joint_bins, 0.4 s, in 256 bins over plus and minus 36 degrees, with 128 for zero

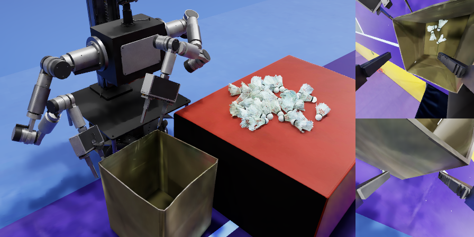R joints 99 -56 -78 -137 39 110 -20, 313 -397 333, 56 1 -83, 51 -79 34, 92. L joints -155 -125 149 -67 -41 85 94, 399 -196 523, 18 -54 -82, 0 83 -55, 92. Camera 1314 -885 1318, -61 55 -56, 67 74 0

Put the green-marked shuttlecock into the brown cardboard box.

128 128 128 128 128 128 128 255 128 128 124 127 129 131 121 255
